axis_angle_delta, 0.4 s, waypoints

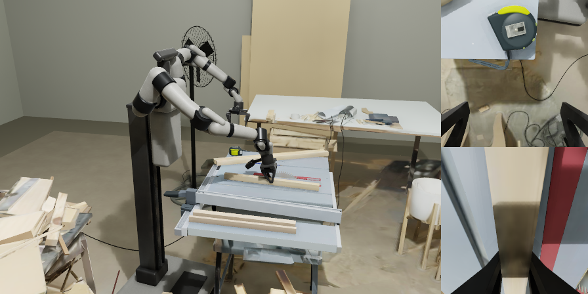R 513 45 27, 22 2 -98, -8 100 1, 23. L 208 453 154, 3 -17 -99, -99 -15 0, 89. Camera 886 -1646 819, -33 88 -34, 94 35 0

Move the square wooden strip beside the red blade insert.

right position: 0.1 0.0 -0.7; rotation: -0.49 -0.63 0.60 0.4; gripper: 0.0
left position: 0.0 0.0 0.0; rotation: 0.20 -0.68 0.70 0.1; gripper: 9.0
